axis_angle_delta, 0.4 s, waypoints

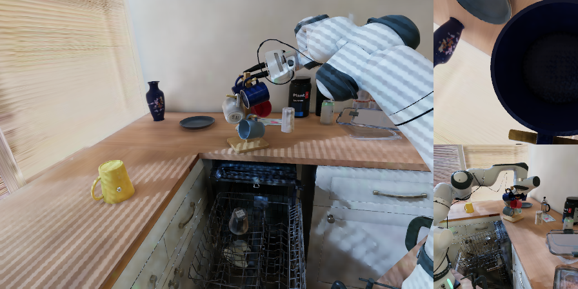R 811 -84 317, 62 75 -24, -75 47 -46, 31. Camera -60 605 478, 79 -46 -40, -53 -85 -7

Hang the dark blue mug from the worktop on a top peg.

position: -1.5 -1.9 0.5; rotation: -0.78 0.50 0.38 0.3; gripper: 3.6
